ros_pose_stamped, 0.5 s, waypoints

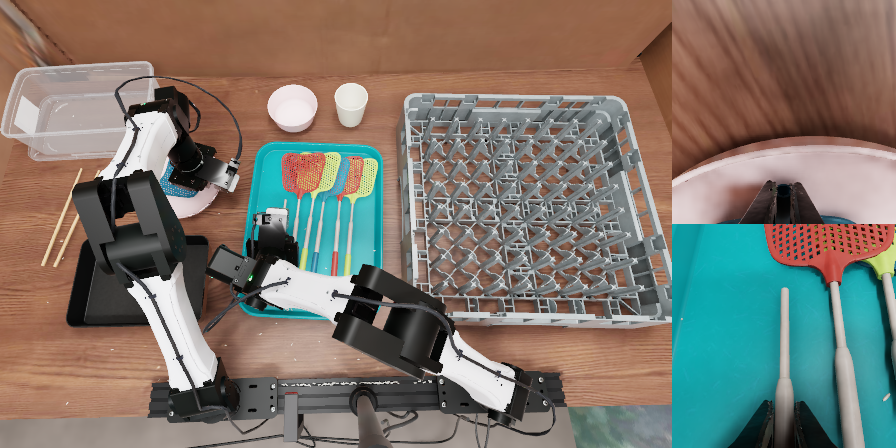R 327 154 19, 76 -9 -65, -11 -99 1, 8. L 454 330 18, -1 0 -100, -95 31 1, 8. Camera 70 35 793, 33 0 -94, -2 -100 -1
right_pose: {position: {x: 0.3270, y: 0.1543, z: 0.0186}, orientation: {x: 0.907, y: -0.047, z: 0.418, w: 0.026}}
right_gripper: {position: 0.0083}
left_pose: {position: {x: 0.4535, y: 0.3298, z: 0.0182}, orientation: {x: 0.586, y: -0.810, z: -0.003, w: 0.002}}
left_gripper: {position: 0.0085}

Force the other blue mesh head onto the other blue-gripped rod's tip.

right_pose: {position: {x: 0.3295, y: 0.1605, z: 0.0558}, orientation: {x: 0.915, y: -0.039, z: 0.400, w: 0.028}}
right_gripper: {position: 0.0000}
left_pose: {position: {x: 0.4533, y: 0.3284, z: 0.0546}, orientation: {x: 0.586, y: -0.811, z: 0.000, w: 0.006}}
left_gripper: {position: 0.0000}
